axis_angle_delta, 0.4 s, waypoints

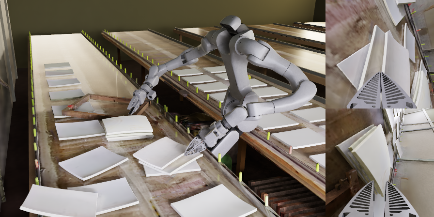R 494 -337 102, 66 66 -37, 26 26 93, 31. L 356 251 59, 67 -31 -67, 48 -51 72, 0. Camera 998 1694 875, -32 -88 -34, -94 34 0

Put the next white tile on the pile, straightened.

right position: -1.6 1.1 2.7; rotation: 0.10 -0.05 0.99 4.8; gripper: 3.8
